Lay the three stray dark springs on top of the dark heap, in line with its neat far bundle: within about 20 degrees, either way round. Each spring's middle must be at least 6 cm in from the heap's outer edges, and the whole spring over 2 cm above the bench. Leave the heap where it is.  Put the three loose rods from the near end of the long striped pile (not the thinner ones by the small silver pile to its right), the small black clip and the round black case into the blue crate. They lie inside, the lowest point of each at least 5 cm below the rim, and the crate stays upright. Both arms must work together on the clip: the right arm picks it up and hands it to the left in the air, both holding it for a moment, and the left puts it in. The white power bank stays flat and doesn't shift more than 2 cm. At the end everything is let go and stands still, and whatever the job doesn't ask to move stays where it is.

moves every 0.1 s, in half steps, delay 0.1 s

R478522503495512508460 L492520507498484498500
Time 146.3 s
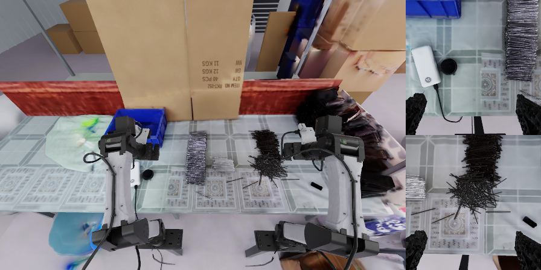C549 R595646347500587549600501498094 L438649350503590543600499496094

R456542505489524515460 L483540511494470494500
R460540505491524515460 L485538511494470496500
R460542507491534515477 L481536515498464496500
R461542511493542516486 L477538522500458496500
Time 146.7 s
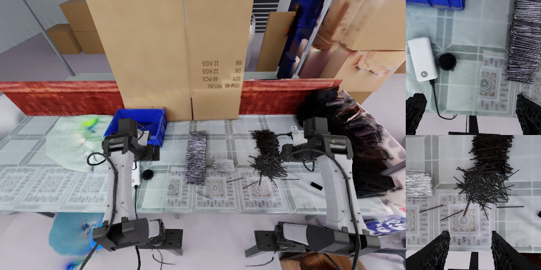C549 R588652347497590543599507491035 L436655350500592540600496508094

R464538508493538514500 L481536519498464498500
R458542509493542514500 L479536519500460498500
R459544513491548515500 L475540524500456498500
R465542510491540513500 L479538519500462498500
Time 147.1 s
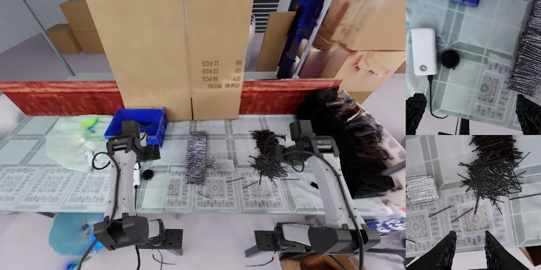C549 R580659347497592538596513476033 L433662352495593537596494526094

R461548513489544513500 L477542520500458498500
R459552513489548515500 L475544522500456500500
R463546510491542511500 L479538519500462500500
R459550511489544511500 L479542521502458500500
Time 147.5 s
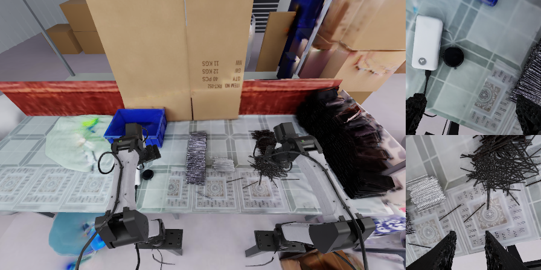C549 R573666348496594533590517461033 L431668354491594534590494542094

R457552513489548511500 L477544522502454502500
R462546508491540509500 L479536517502462502500
R460552509487544509500 L477540520502458502500
R456554509487548509500 L473544520504454502500
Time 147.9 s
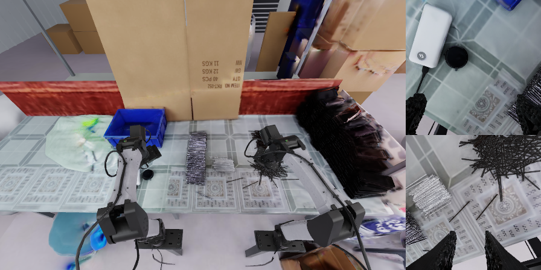C549 R565674350496596527581519445033 L428674356485594531581494558094

R462548508488542507500 L477540516504460504500
R458554505486544507500 L477544518504458504500
R456556505486548507500 L475544520506456504500
R462548504488540507500 L477538518504462504500
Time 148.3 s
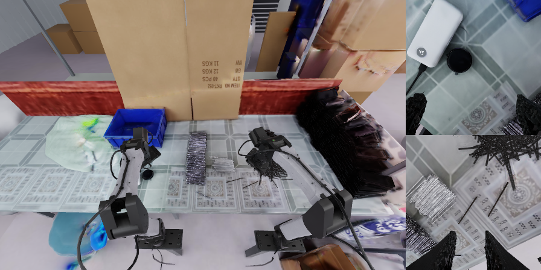C549 R557682351495598521567519428033 L425682358479594528567493574094

R458556503484542505500 L475544516504458506500
R454560503482546507500 L473546518506454506500
R458552499484540505500 L477540514504460506500
R458558499484542507500 L477544514506458506500
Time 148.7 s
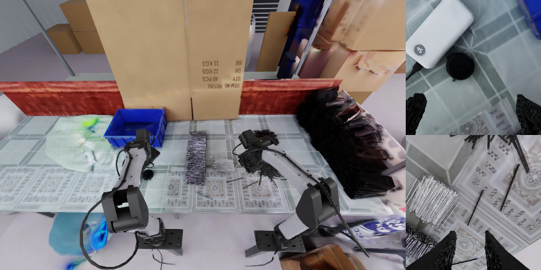C549 R550691353496599515553514416033 L422689360474594524551492586094

R460560497484544507500 L477542512509458507500
R464558494484538507500 L479540509507462508500
R473564490484532505500 L479542509506468506500
R483558489488526503500 L479542509506474506500
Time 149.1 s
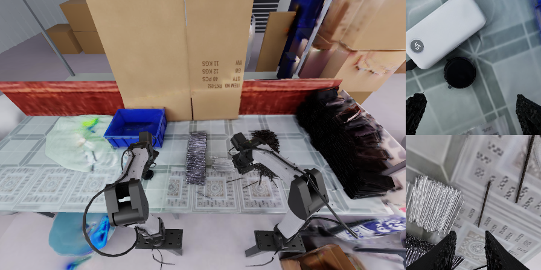C549 R545697354495599512539513409033 L420694362470593522537490592094

R489554489492520503500 L478542505504480504500
R489548489492516503500 L478538503504482504500
R489542489492512503500 L478530503502486504500
R491536489494510500500 L478524501502486504500
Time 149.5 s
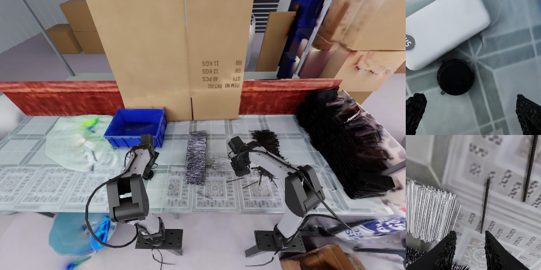C549 R543704355495599511530512405033 L420700363469592522530488594094

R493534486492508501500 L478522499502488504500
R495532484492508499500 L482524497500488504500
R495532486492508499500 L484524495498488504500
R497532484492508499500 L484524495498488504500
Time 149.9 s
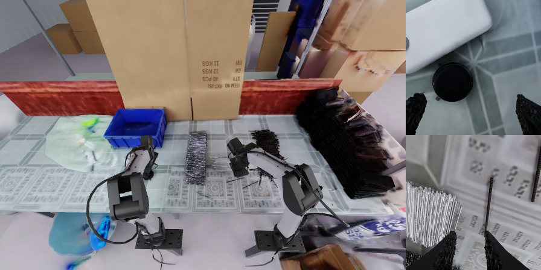C549 R542707355494599512526513404033 L418703364468592523526485595094

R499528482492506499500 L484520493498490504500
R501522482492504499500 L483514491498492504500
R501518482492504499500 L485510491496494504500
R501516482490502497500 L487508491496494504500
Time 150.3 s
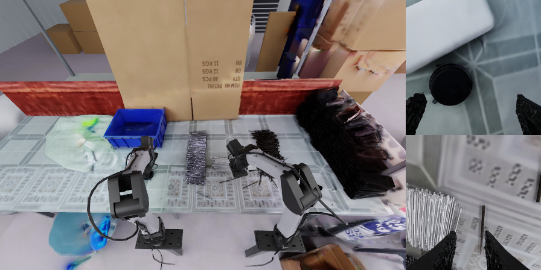C549 R541709355494599513524514404033 L418705365468592524525484596094

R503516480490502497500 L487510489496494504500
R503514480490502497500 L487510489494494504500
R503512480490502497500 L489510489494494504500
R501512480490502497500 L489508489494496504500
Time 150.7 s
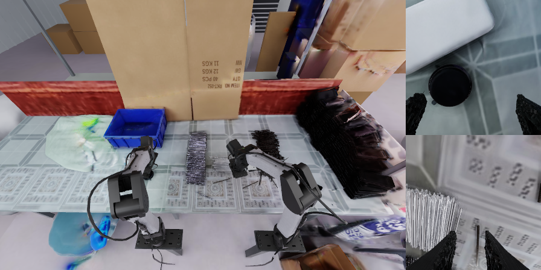C549 R541709356494599513524514404033 L418705365468592524524484596094

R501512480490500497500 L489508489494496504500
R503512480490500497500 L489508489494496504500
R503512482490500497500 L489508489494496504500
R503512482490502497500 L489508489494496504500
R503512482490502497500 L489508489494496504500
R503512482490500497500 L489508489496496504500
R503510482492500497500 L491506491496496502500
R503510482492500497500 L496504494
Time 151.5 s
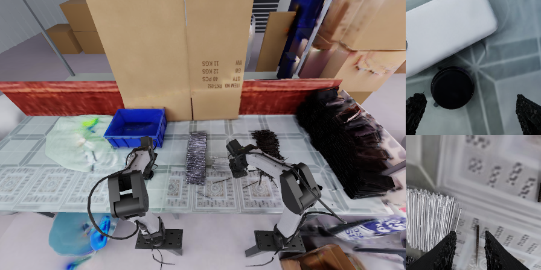C549 R541709355494599512524513404033 L416706364467592522523486596094

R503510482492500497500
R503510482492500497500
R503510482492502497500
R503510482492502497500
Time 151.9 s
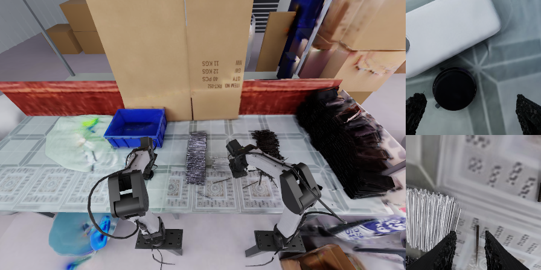C549 R541709355494599512524513404033 L416706364466592521523486596094

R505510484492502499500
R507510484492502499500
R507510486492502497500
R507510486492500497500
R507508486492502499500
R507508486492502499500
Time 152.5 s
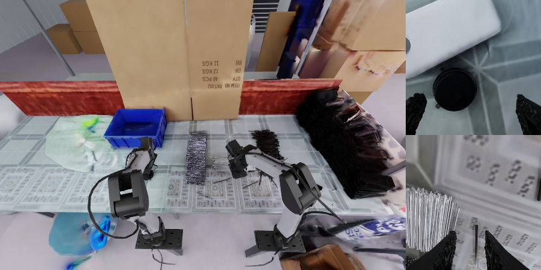C549 R541710355494599512524513404033 L416706364466592521522486596094

R507506486492500499500
R507506486492500499500
R477512489494500500500 L495520492492500499500
R455516493496500502500 L493538486484500499500
R446516496 L493544486482500497500
R454518503498502502500 L497542486484502497500
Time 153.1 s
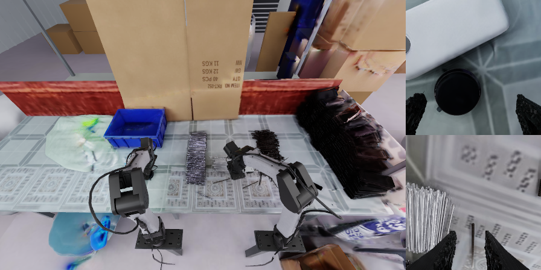C549 R537713352495600508526509404033 L415711362467593515521492597094

R469518510498506502500 L499534488486502497500
R480522507496506500500 L499530490488502497500
R484522505496504498500 L501528490488504499500
R484516505496502500500 L501522492490504499500
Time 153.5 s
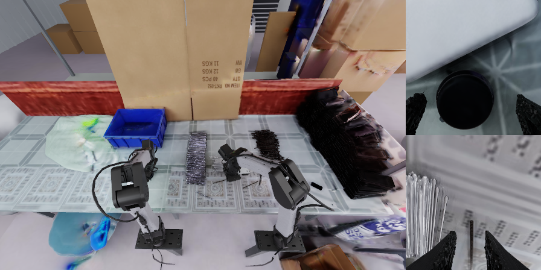C549 R534718352497600506525506403033 L415716360468594509521498598094

R484512507498502500500 L502518494492504499500
R484510507498502500500 L502518494492504499500
R484510505 L502518494492504499500
R486514503496502498500 L502516494492504499500
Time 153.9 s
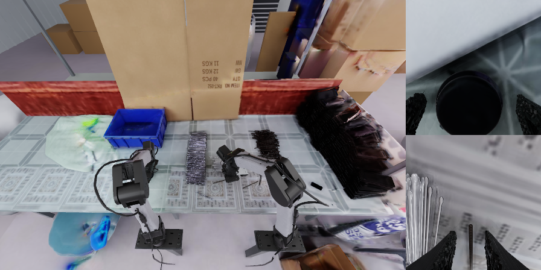C549 R533719352497600505525506403033 L415719360469595506521501598094

R490516501 L500512494494504498500
R492516501 L500512496494504498500
R496516498 L500512494494504498500
R496516496 L502512494494504498500
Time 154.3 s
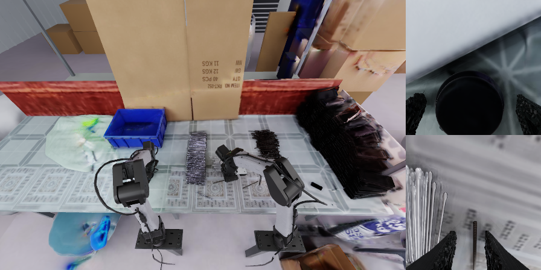C549 R532719353497600505524506403033 L415719360469595505521501598094

R496516496 L502512494494504498500
R496516496 L502512494494504498500
R496516496 L502512494494504498500
R496516496 L502512494494504498500
R496516496 L502512494494504498500
R496516496494502498467 L502512494494504498460
R496516496494502498467 L502512494494502498460
R496516498496502498487 L503512488492502499460
R500516498 L505512488492502497460
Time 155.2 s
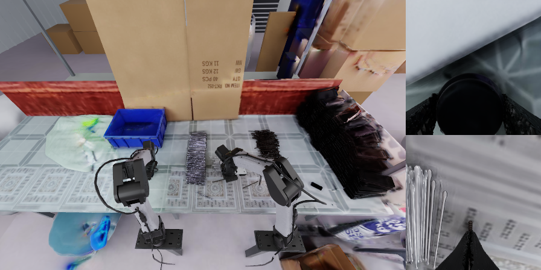C549 R531720353497600505524506403003 L415719361468594506521501598064

R500514498 L505512488494502496460
R500514496 L505512488494502496460
R500514496 L505512488494502496490
R500516496 L505512488494502496490
R500514496 L505512488494502496490
R500514496 L505512488494502496490
R500516496 L505512488494502496490
R500514498 L505512488494502496490
R500514496 L505512488494502496490
R500514496 L505512488494502496490
R500514496 L505512488494502496490
R500514498 L505512488494502496490
R500514496 L505512488494502496490
R506492500496506498498 L505480488500506498490
R512472503494510498498 L505448488506512498490
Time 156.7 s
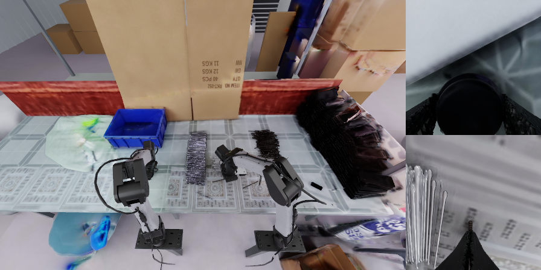C549 R531720353497600505524506403003 L415719361468594506522501598064

R524440506494516498498 L500408504514518499490
R533412508494520498498 L499368520522524501490
R557402512492522499498 L492356563528534504490
R577396513492522499498 L486360597530544506490
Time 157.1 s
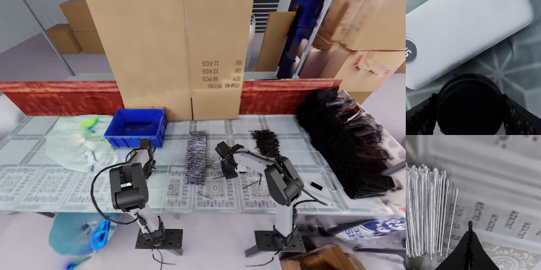C549 R532715356497600505519505402003 L413710361467594510528499596064

R587412510494518498498 L487390603526544506490
R585428506496510498498 L488416593520544507490
R578444505496504498498 L492438587514540507490
R554454500 L498460564510532503490
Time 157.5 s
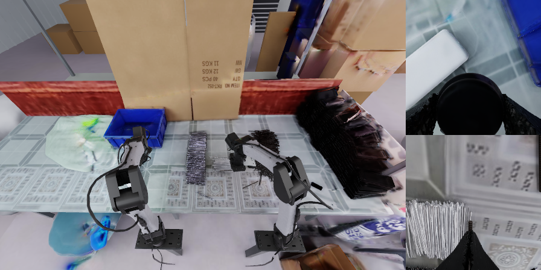C549 R543707361499600503507503400003 L409695375465590527545491589064

R552458505 L499452570514530505490
R557460508498496500498 L495442578518532507490
R569460516 L488430597523534509490
R557462510 L493440579522528507490
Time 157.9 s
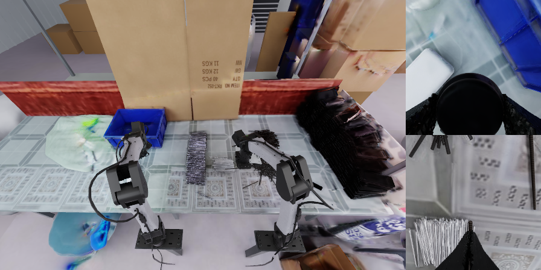C549 R553705364499600502505502400003 L407691385466588533558492581064

R555468508498496500498 L493440581523528509490
R557472506496496500498 L492440589525530510490
R565472514 L487430609529534512490
R555476508 L490436591529528510490
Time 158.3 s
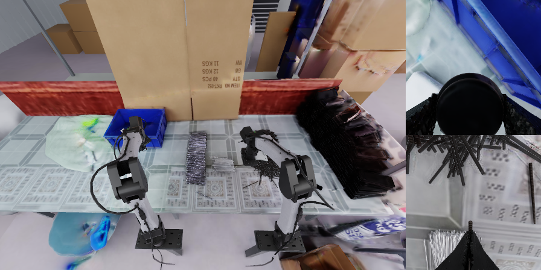C549 R561703368499600503504503400003 L404688394467586539568493573064

R555484506494498500498 L490436593529528512490
R554490504492496499498 L488436599529530514490
R563490512492498499498 L484432619533532516490
R555488506492498501498 L490436597531526512490
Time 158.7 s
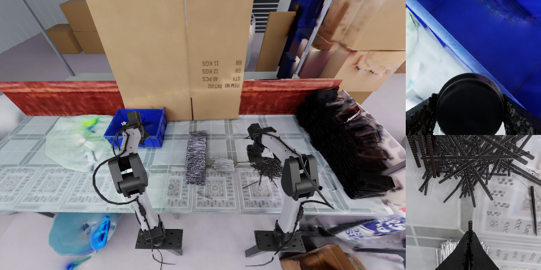C549 R569702372499600504503504400003 L401685405466582546576494565064

R554488504492498501498 L490438597531528514490
R554488504492496501498 L489436603531528516490
R565488510492498501498 L484432621535532520490
R552490505492498501498 L490436599533526516490
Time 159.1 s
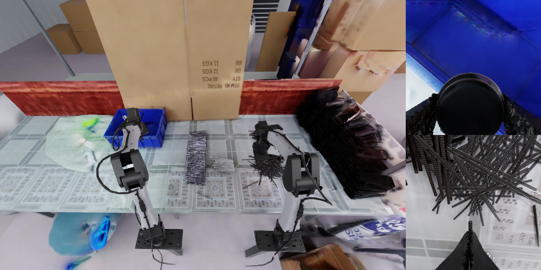C549 R577702375499600504501504400003 L398684416466577553582497557064

R552490503492496501498 L490442597531528516490
R552490503492496501498 L491442603533528518490
R565488510492498501498 L484440621537532522490
R552490503492498501498 L492444597533526518490
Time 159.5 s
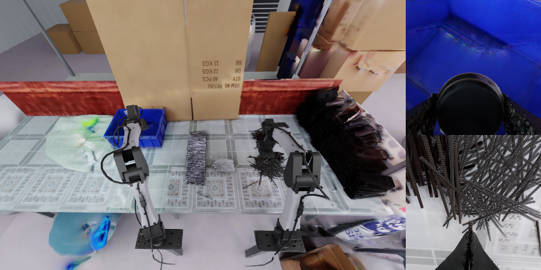C549 R584702378500600503500503400003 L396685425466573559587500550064

R554490502492498501498 L496464584527522512490
R554490500490496501498 L497480580523518509490
R563488508492498501498 L494490589522518507490
R573494509492500501498 L499516572516516503490
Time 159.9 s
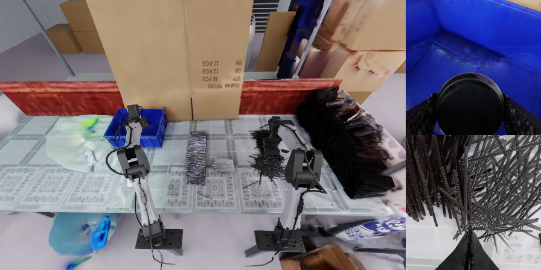C549 R592702383500600503499503400003 L393689435467570563590503544064

R570500503490500501498 L504534554510514499490
R564504502490498501498 L507534540508510495490
R546502495490496501498 L508506538512510497490
R531510490490496501498 L508494534514508497490
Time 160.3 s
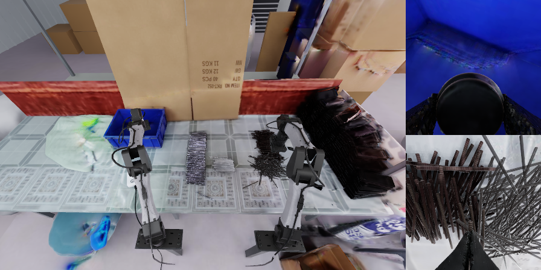C549 R604704387500600503496503400003 L392704440468573561591505541064

R519516485492496501498 L508486532514508497490
R515520485492496501498 L508486536516508497490
R517522487494496500498 L508488534514508497490
R519526489494498500498 L508488532514508495490
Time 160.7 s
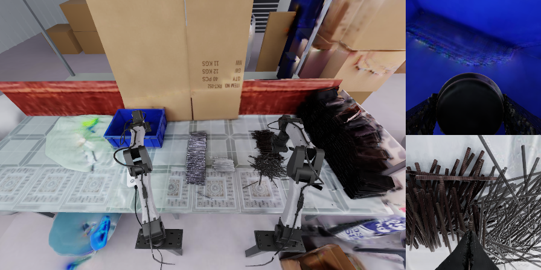C549 R605705387500600501498501400003 L392709440469574559591505541064

R519526491 L508482532514508497490
R518524493 L508476530516508497490
R516522493 L510474529516508497490
R516520493 L510476529514508497490
